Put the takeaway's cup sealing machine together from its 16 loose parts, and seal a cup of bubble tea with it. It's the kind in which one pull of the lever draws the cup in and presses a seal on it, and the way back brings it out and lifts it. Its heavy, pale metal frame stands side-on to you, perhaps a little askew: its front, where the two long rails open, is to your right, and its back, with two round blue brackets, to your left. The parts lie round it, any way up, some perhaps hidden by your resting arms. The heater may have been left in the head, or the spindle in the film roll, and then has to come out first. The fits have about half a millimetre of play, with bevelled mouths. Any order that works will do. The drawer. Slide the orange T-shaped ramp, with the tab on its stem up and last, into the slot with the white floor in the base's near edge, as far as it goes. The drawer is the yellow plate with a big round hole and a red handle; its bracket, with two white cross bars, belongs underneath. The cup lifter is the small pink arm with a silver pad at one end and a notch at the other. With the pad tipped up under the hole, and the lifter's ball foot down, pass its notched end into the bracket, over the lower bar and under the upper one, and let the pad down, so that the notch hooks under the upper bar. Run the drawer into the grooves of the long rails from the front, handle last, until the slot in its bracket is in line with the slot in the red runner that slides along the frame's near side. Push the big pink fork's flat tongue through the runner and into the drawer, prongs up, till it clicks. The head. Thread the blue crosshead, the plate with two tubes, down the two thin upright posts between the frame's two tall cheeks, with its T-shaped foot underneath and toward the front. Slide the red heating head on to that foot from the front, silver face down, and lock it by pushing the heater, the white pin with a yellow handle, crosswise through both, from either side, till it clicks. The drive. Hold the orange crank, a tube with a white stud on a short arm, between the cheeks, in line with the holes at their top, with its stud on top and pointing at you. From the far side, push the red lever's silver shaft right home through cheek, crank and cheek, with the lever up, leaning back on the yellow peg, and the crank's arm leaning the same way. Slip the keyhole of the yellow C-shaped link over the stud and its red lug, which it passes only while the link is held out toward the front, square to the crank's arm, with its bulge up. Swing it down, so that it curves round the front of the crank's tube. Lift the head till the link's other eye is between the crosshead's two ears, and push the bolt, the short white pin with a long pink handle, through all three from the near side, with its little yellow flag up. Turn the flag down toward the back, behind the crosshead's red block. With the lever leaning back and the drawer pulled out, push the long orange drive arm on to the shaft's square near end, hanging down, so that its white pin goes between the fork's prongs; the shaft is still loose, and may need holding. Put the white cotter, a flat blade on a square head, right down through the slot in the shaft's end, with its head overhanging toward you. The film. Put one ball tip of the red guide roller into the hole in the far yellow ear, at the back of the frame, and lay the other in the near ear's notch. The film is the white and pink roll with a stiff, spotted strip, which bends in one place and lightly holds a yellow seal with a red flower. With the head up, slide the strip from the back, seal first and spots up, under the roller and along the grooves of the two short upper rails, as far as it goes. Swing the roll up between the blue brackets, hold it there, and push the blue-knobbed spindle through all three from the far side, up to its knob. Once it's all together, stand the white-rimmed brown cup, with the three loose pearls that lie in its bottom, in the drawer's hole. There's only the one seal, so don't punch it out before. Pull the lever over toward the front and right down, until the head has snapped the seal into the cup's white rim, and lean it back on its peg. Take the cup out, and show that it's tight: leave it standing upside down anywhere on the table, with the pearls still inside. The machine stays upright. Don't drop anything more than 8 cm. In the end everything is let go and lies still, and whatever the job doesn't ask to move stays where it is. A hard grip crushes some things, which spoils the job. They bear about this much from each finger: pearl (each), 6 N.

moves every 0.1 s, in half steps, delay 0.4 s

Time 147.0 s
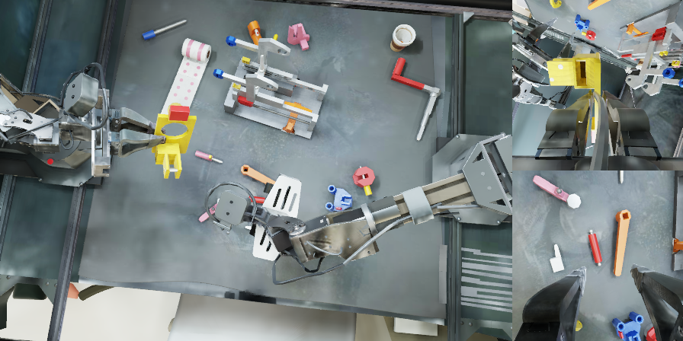C579 R507702273475591533535477591045 L464667299593535504483532593007

R494502501 L503516492507502505495
R494502501 L503516492507502505495
R494504503 L503516492505502506495
R494506503 L503518492507502505495
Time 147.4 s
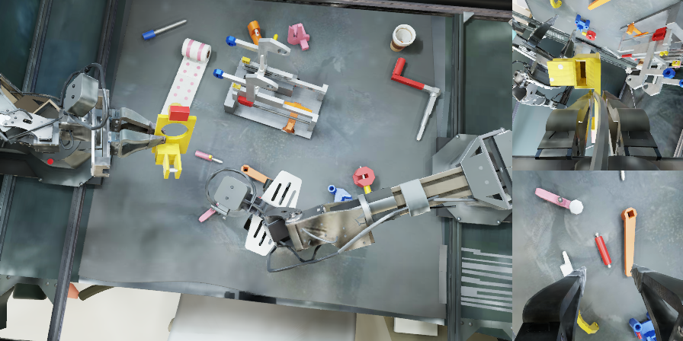C579 R506702273474593528544486589045 L464667299593535505483532593007

R494506503 L503514492504502504495
R494504503 L503512492504502504495
R494504503 L503512494504502504495
R496506502 L503512494504502504495
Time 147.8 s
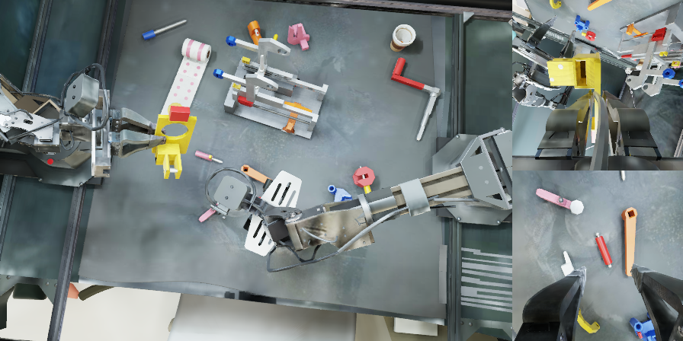C579 R506702273474593528544486589045 L464667299593536505483532593007

R496504502 L503512494504502504495
R496506502 L504512496504500504495
R496506502 L502512496504500504495
R496506502 L504512496504500504495
R496506502 L503510494504502504495
R496506502 L503512494504502504495
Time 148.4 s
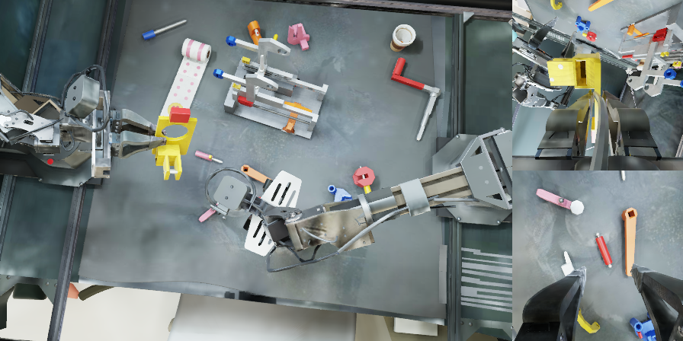C579 R506702273474593528544486589045 L464668298593536504484532593007

R496506502 L504510496
R494506503 L502512496504500504495
R496506502 L502512496
R494504503 L502512496504500504495
R496506502 L503510494504502504495
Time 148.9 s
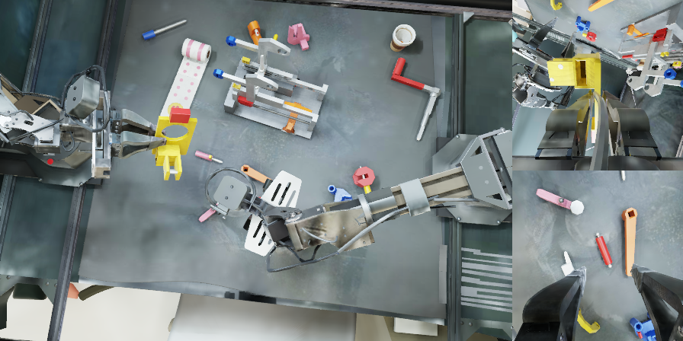C579 R506702273474593528544486589045 L464668298593536504484532593007

R496506502 L503512494504502504495
R496506502 L504512496
R496506502 L504510496
R496506502 L504512496
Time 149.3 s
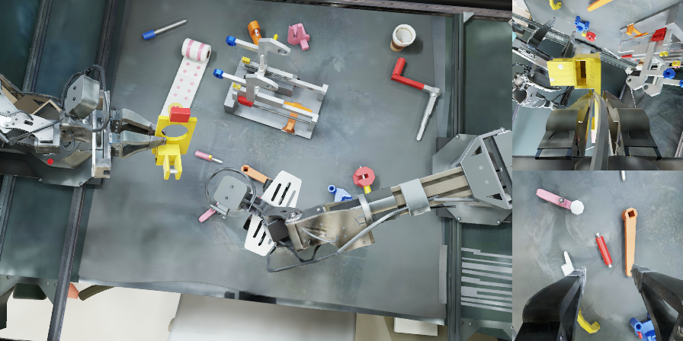C579 R506702273474593528544486589045 L464668298593536505483531593007

R496506502 L504512498504500504495
R496506504 L502512498504500504495
R490512503488516505500 L502512496504500504495
R486514503479528508500 L502512498504500504495
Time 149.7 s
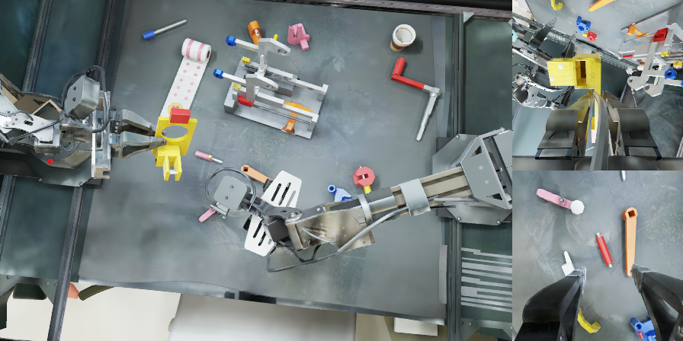C579 R505702273474593527545487588045 L464668298593536504484532593007

R482518506473534509500 L504512496
R482520506471536509500 L504512496
R482520502471536507500 L504512496
R484520502471536507500 L504512496
R484520502473536507500 L504512496
R484520502473536507500 L504512496504500504495
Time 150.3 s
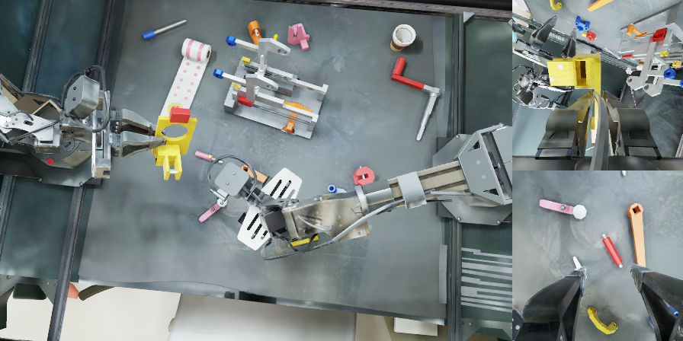C579 R503704273473595519561502579045 L464668298593536504484532593007

R486524501472536503500 L504512496504500504495
R488524503472536503500 L502512498
R488526501472536501500 L502510498
R488526503472538503500 L504512498
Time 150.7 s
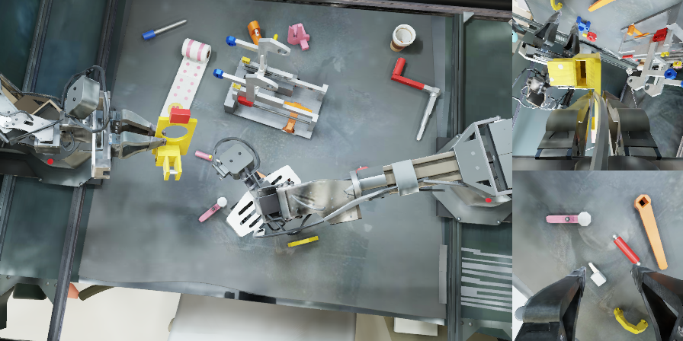C579 R500705273471595508577518562045 L464668298593536504484531594007

R490526503472538501500 L504510496
R490526503474536499500 L504510496
R490528503474536499500 L502510496
R490526503474538499500 L502510498
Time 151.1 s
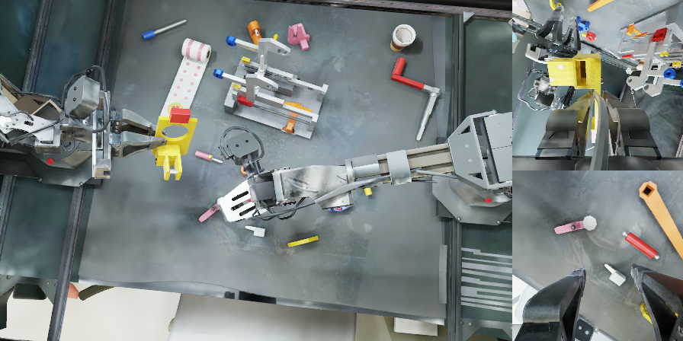C579 R497707273470595499588528539045 L464668298593536504484531594007

R490526505474538499500 L504510496
R492526505472538497500 L504510496
R490528505472538497500 L504510496
R492528503474538497500 L503510494
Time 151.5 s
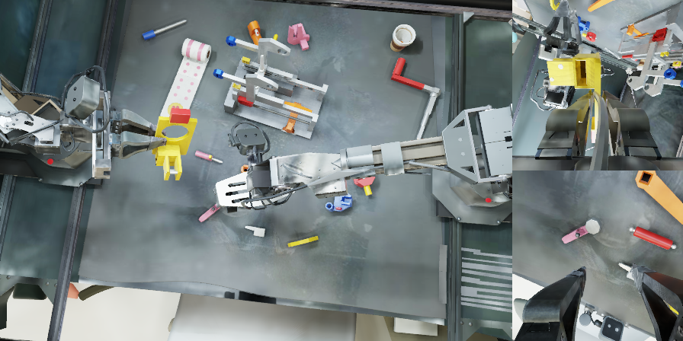C579 R495709273467594490593534512045 L464668298593536505483531594007

R492528505473538495500 L502510496
R492528505473538495500 L502512496
R493528507473538495500 L502510496
R490528505473538495500 L504510496
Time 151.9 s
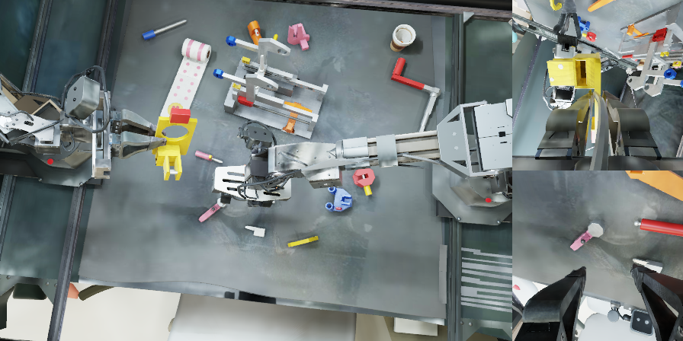C579 R492711274465592483593533485045 L464668298593536504484531594007

R490528505473540495500 L504510496
R492528503473538493500 L504510496
R498522504481524494500 L502510496
R498522504483522496500 L502512496
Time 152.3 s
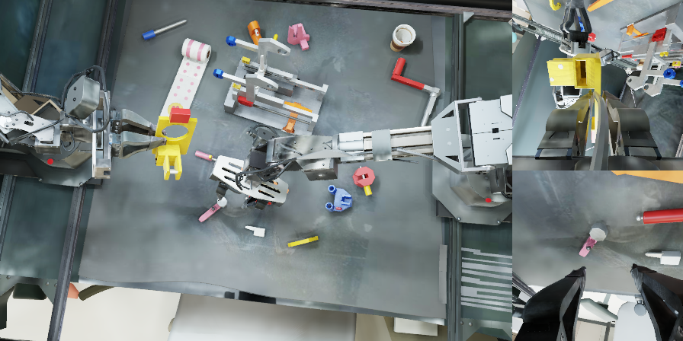C579 R489714274462589477587527459045 L464668298593536505483531594007

R496522504481526494500 L504510496
R498522502483524494500 L504510496
R498524504483526494500 L504510496
R498524504479530494500 L504510496
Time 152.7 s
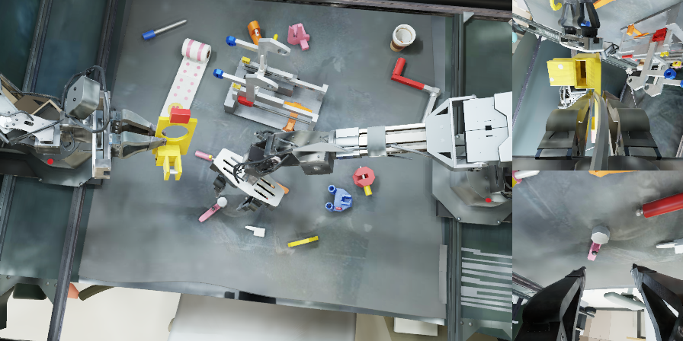C579 R487715275459587473579519441045 L464668298593536505483531594007

R498524504481526494500 L504510496
R501520506489516495500 L502510496
R504516504496506496500 L502510496
R504514502 L502510496
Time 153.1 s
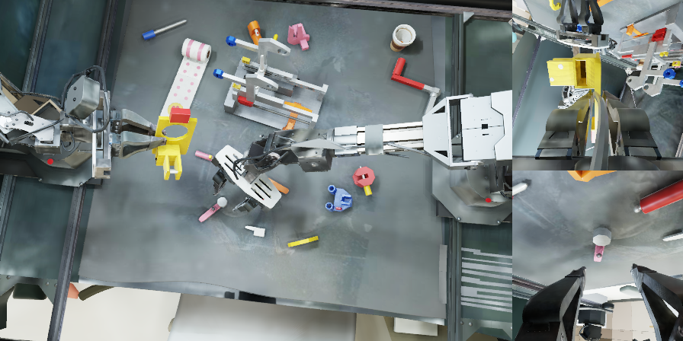C579 R486717275456585470568510428045 L464668298593536504484531594007

R506514501 L504510496
R506514501 L504510496
R506514501 L504510496
R506514501 L501510494
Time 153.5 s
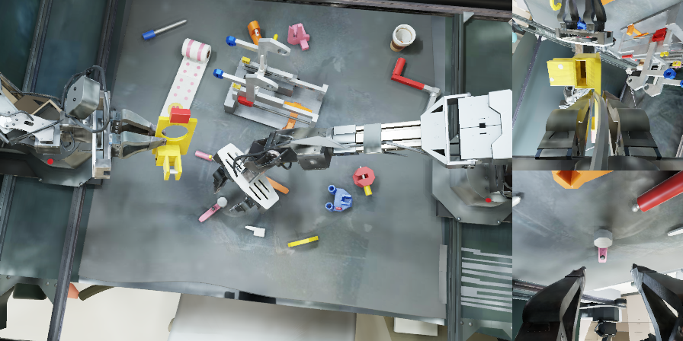C579 R485717275455584470564507424045 L464668298593536504484531594007

R506514501 L504510496
R504512502 L504510496
R504510502 L504510496
R504510502 L504510496
R504508502 L502510496
R504510502 L504510496
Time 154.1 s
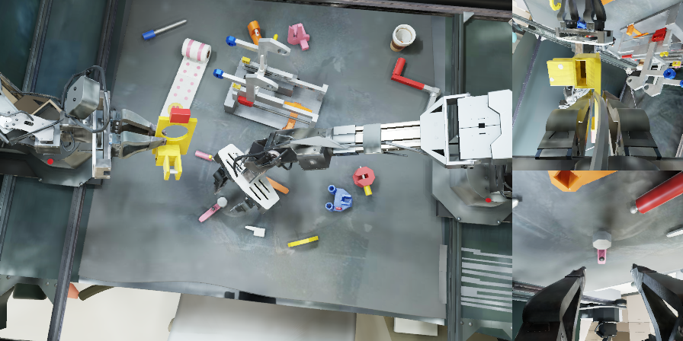C579 R485718275456584469564506423045 L464668298593536504483531594007

R502508504 L504510496
R504508502 L504510496
R504508502 L502510496
R502508502 L502512496
R502508502 L502510496
R504508502 L504510496
R504508502 L504510496
R502508504 L504510496
R504508502 L504510496
R504508502 L504510496
R504508502 L504510496
R502508502 L502510496
R502512504 L504510496
R501518506 L502510496
R501516506 L504510496
R500516504498500498500 L504510498
R501516506 L504510496
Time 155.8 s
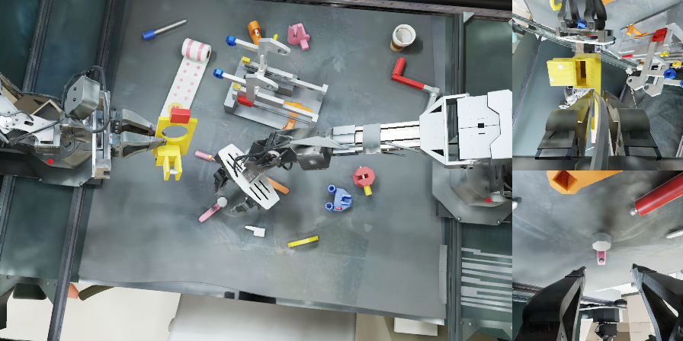C579 R485719275456584469564506423045 L464668298593536504484531594007

R501516506 L502510496
R501514506 L502510496
R498514504498500500500 L502510496
R498514504 L504510496
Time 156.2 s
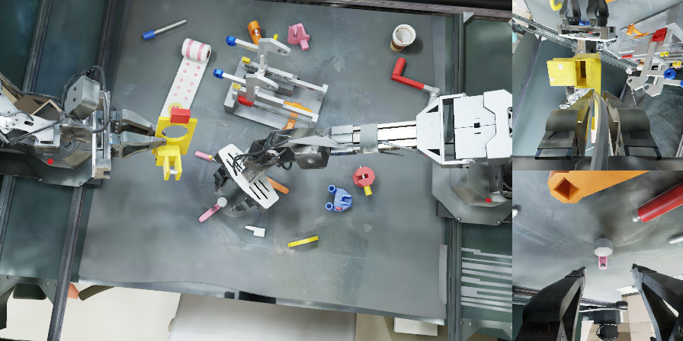C579 R485721276456584469564505423045 L464668298593536504484531594007

R500510502 L504510496
R500506502 L504510496
R500504500 L504510496
R502506500 L502510496
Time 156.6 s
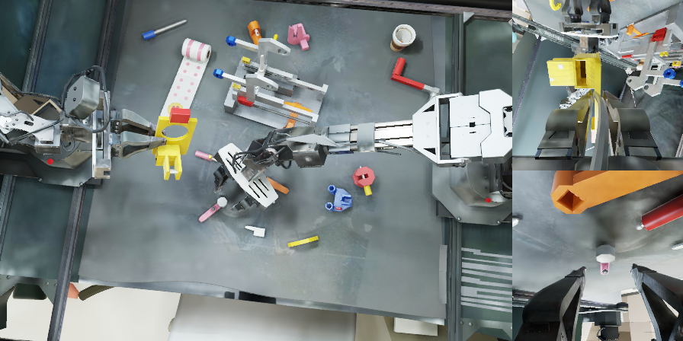C579 R485723277456584468564504423045 L464668298593536505483531594007

L504510496
L502510496
R502504500 L502510496
R502504500 L504510496
R502504502 L504510496
R502504502 L504510496
L504510496
L504510496
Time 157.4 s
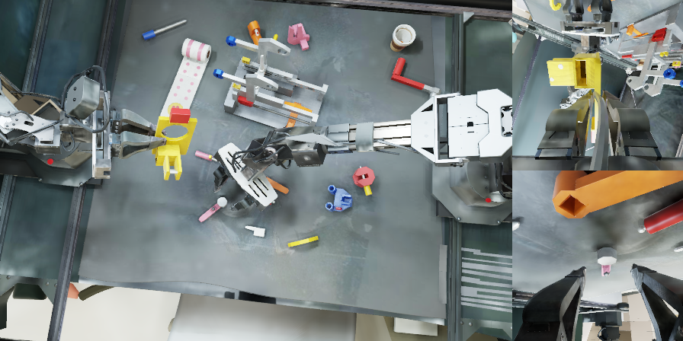C579 R485723277456584468564504423045 L464668298593536505483531594007

L502510496
L504510498
L504510496
L502510496
L502510496
L504510496
L504510496
L504510496
L504510496
L504508496
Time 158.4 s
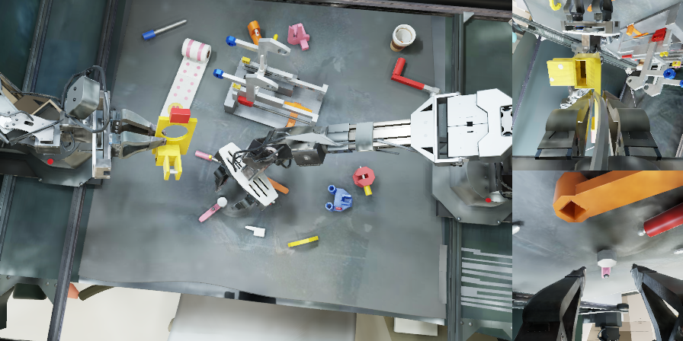C579 R485724277456584468564504423045 L464668298593536505483531594007

L502510496
L502512496
L504510496
R496504498 L504510496
R493510495 L504510496
R493508495 L504510496
R489502493 L504510496
R485500491 L504510496
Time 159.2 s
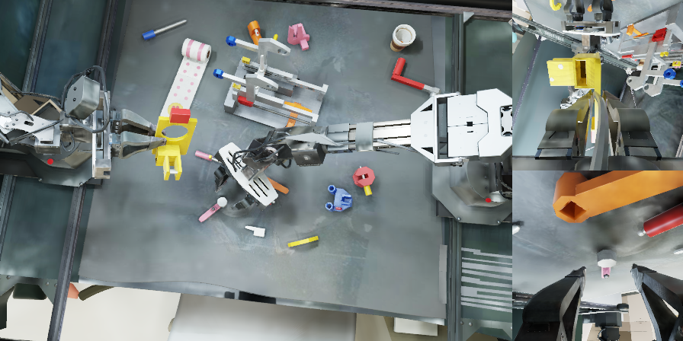C579 R485724277456584468564504423045 L464668298593536504484531594007

R485498491 L504510496
R485500491 L502508498
R485500487 L502506498
R487500489 L502506498
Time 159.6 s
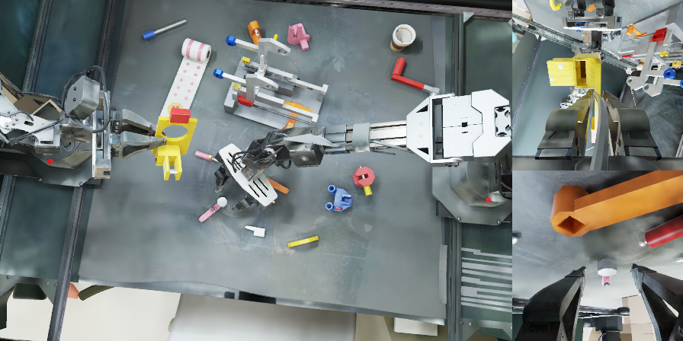C579 R485727277457585468563503423045 L464668298593536505483531594007

R487500487 L502506498
R484500485 L502506498
R486500483 L502506498
R490498483 L502506498
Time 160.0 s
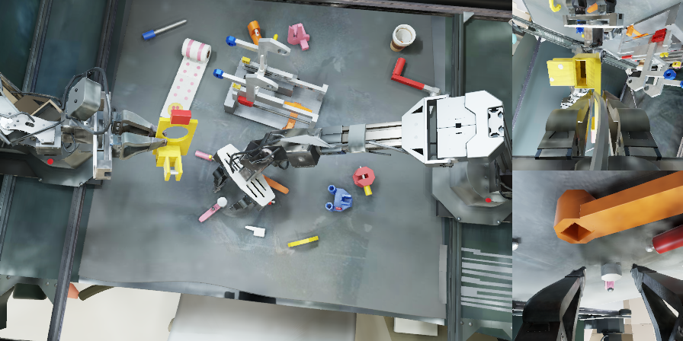C579 R484728277457585469563503422045 L464668298593536505483531594007

R494498484 L502506498
R496498484 L502506498
R496498484 L502504498
R496498484 L502504500
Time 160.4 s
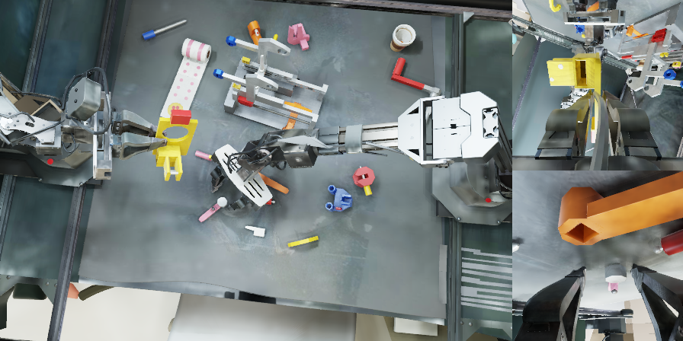C579 R483729277456584469563504422045 L464668298593536505483531594007

R496498484 L500504500
R497498486 L500504498
R497498486 L500504500
R499498488 L500504500
R499496486 L500504500
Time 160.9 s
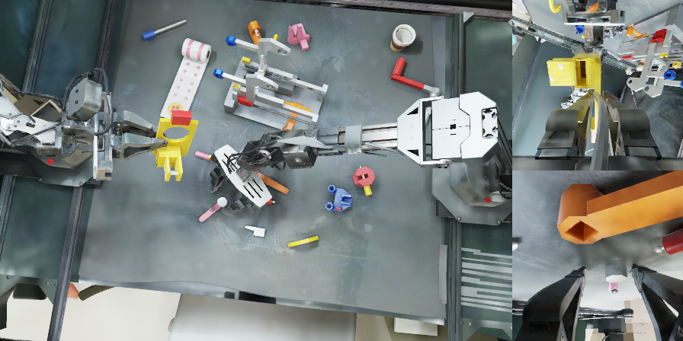C579 R482729277456584469563504422045 L464668298593537504484530594007

R499496488 L502504500
R499496486 L502504500
R499496486 L500504500
R499496486 L500504500
R499496486
R497496490 L502504500
R499498490 L502504498
hold
L500504498
L500504500
L500504500
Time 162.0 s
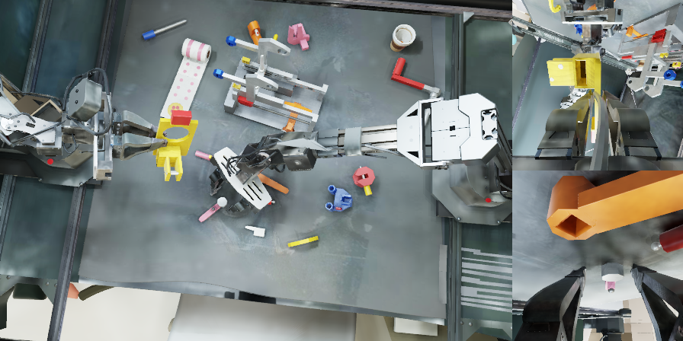C579 R482729276456584468564504423045 L464669298593537504484530594007

R496496500 L502504498
L502504500
L500504500
L500504500
L500504498
R500498500500500500460 L500504500
R500498502500500500460 L500504500
R500500502500500500468 L500504500
R500500500500500500479
R498498502500500500479 L500504500
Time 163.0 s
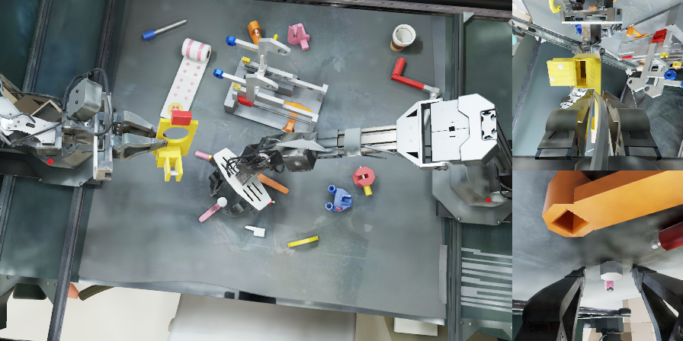C579 R482729275456584468563504423032 L464669298593537505483530594007

R500500502500500500479 L500504500
L500504500
hold
hold
hold
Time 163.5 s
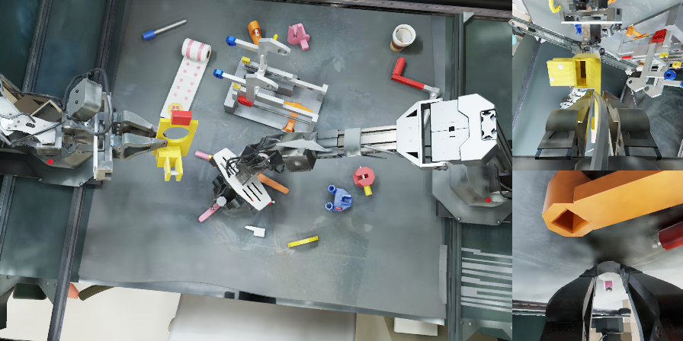C579 R482729275457584468564503423021 L464669298593537505483530594007

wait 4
R502482500
R500460500
R522452516
R537442532
R557456543 L512502495512500503495
R569470551 L523502492522498504495
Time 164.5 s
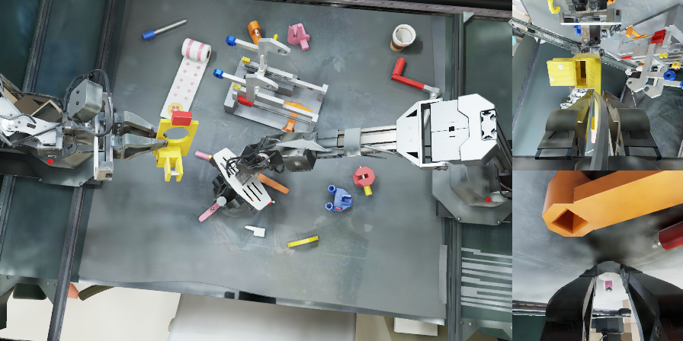C579 R483728275458585468563503423021 L464669298593537505483530594007

R571476549 L529496487526498503495
R573470529506502501490 L533488487526496499495
R575466510512500501490 L533486485528496499495
R578462498514496501490 L533486487528496499495
